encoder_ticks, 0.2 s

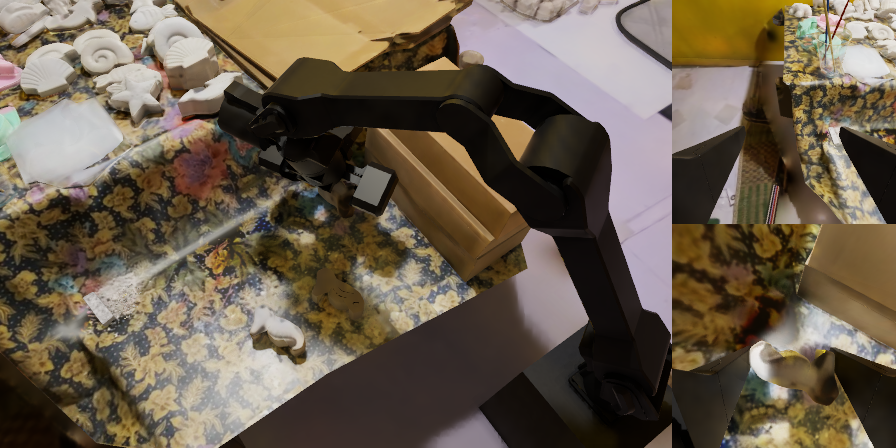R joints 26 128 102 -65 24 86, 414 -187 36, 17 -37 -91, -88 -48 3, 66. L joints 1 71 73 -44 0 0, 355 315 262, 74 1 -67, 1 -100 -1, 86. Camera 57 42 617, 44 -28 -85, -54 -84 0
2340,3500,3206,1314,2318,3031,66,2059,2858,2879,1545,2047,2053,86

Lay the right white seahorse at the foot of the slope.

2334,3508,3185,1349,2319,3024,26,2059,2858,2879,1545,2047,2053,86
